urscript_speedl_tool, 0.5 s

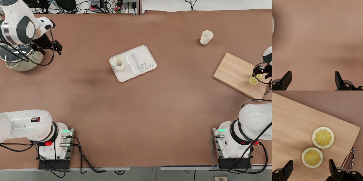R 797 962 476, -1 100 2, 98 1 -20, 77. L -494 799 546, 0 100 0, 100 0 1, 89. Camera 1040, -1 93 37, 100 1 0

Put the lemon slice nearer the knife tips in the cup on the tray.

speedl(in_tool([-0.001, 0.000, 0.001, 0.00, 0.00, 0.00]), a=5) # right
rq_move(36) # right
speedl(in_tool([0.000, 0.000, 0.000, 0.00, 0.00, 0.00]), a=5) # left
rq_move(0) # left
